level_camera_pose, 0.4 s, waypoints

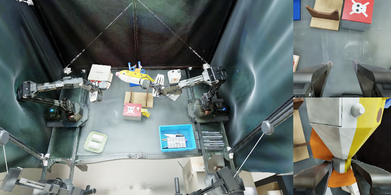R 71 1143 841, -24 60 76, 24 -72 65, 29. L -289 1181 727, 46 89 4, 8 0 -100, 40. Camera 1340, 1 85 53, 100 -1 0
R518786460476560576524428565029 L428795432546589504508500400040

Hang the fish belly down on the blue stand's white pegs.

R519797469490522597514404524000
